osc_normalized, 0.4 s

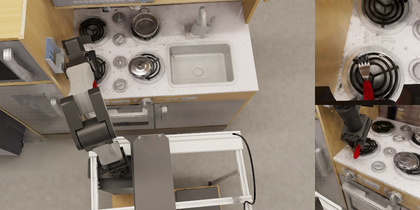R 320 92 35, 45 9 -89, 20 -98 0, 39. Camera -141 -126 1128, 30 -2 -95, -6 -100 0

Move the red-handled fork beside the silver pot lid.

[0.001, 0.003, -0.007, 0.000, 0.000, 0.000, -0.09]
